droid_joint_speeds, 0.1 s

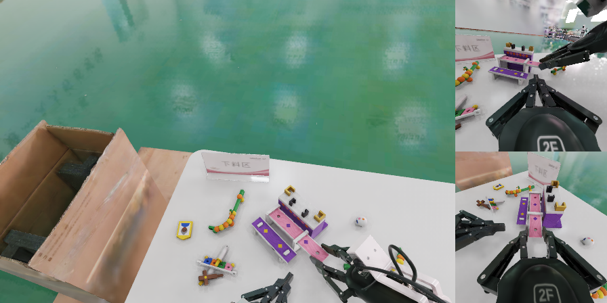R joints 49 -57 -49 63 -72 -35 9, 474 -29 67, 44 68 -58, 84 -54 0, 36. L joints -11 83 29 -39 -8 53 86, 405 32 63, 90 -39 -17, -37 -92 14, 0. Camera 226 41 719, 59 27 -76, 29 -95 -12

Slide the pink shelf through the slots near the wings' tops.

[0.07, -0.05, -0.17, 0.10, -0.20, 0.20, 0.39, 0.66, 0.00, 0.00, 0.00, 0.00, 0.00, 0.00, 0.00, 1.00]
